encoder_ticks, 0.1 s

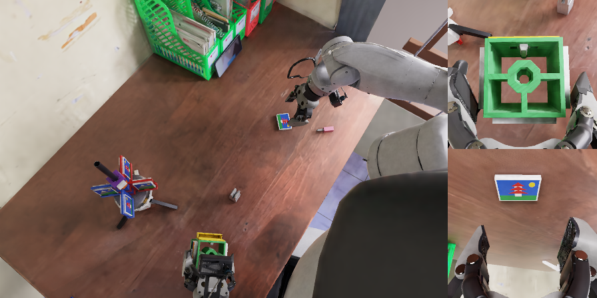R joints -149 -44 140 -111 142 40 -51, 178 -502 75, 27 16 -95, -48 88 2, 81. L joints 69 -44 -25 -121 76 -5 -24, 271 -23 119, 38 -76 -53, -93 -28 -25, 102. Camera 229 -14 903, 12 -34 -93, -94 -34 0
356,1542,3638,783,3662,2499,1470,81,2830,1545,1766,666,2917,1996,1780,102

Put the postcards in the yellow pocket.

318,1523,3679,770,3669,2492,1438,82,2830,1545,1766,666,2917,1996,1780,62
